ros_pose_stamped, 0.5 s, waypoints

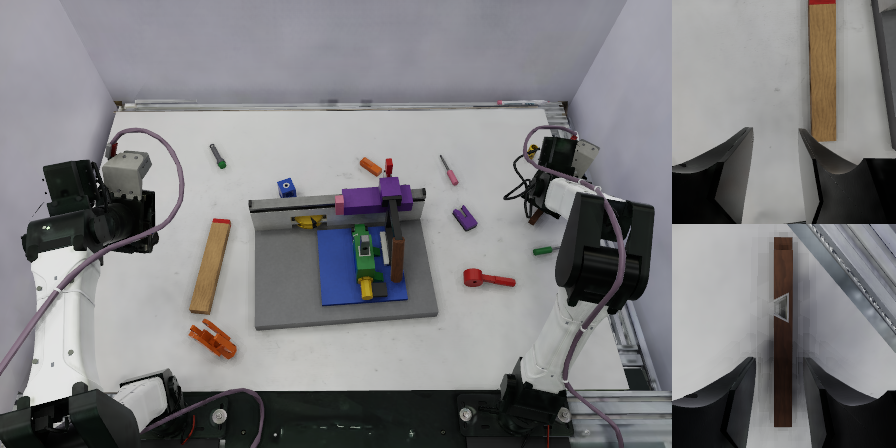R 445 -455 36, 52 -46 -71, -66 -75 1, 36. L 271 345 201, 64 -10 -76, -15 -99 0, 35. Camera -168 9 954, 52 0 -86, -1 -100 0
right_pose: {position: {x: 0.4446, y: -0.4547, z: 0.0361}, orientation: {x: 0.867, y: -0.325, z: 0.353, w: 0.135}}
right_gripper: {position: 0.0361}
left_pose: {position: {x: 0.2709, y: 0.3446, z: 0.2011}, orientation: {x: 0.936, y: -0.073, z: 0.343, w: 0.026}}
left_gripper: {position: 0.0354}

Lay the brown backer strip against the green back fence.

right_pose: {position: {x: 0.4547, y: -0.4657, z: 0.0196}, orientation: {x: 0.863, y: -0.325, z: 0.361, w: 0.136}}
right_gripper: {position: 0.0360}
left_pose: {position: {x: 0.2709, y: 0.3448, z: 0.2011}, orientation: {x: 0.936, y: -0.073, z: 0.342, w: 0.026}}
left_gripper: {position: 0.0355}
